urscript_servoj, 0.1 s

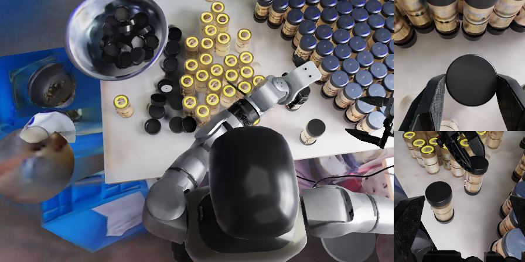R joints 7 -76 -5 32 59 -15 86, 218 -300 160, 47 77 -44, 85 -53 -1, 82. L joints -81 -19 -32 55 -15 51 -20, 316 -203 95, 28 -63 -72, -91 -41 0, 42. Camera -40 78 949, 29 -1 -96, -5 -100 -1
servoj([0.1190, -1.3245, -0.0937, 0.5516, 1.0279, -0.2666, 1.4954]) # right
rq_move(2) # right
servoj([-1.4091, -0.3363, -0.5595, 0.9586, -0.2612, 0.8903, -0.3495]) # left
rq_move(124) # left

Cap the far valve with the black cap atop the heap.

rq_move(1) # right
servoj([-1.4153, -0.3404, -0.5559, 0.9743, -0.2636, 0.8938, -0.3502]) # left
rq_move(157) # left
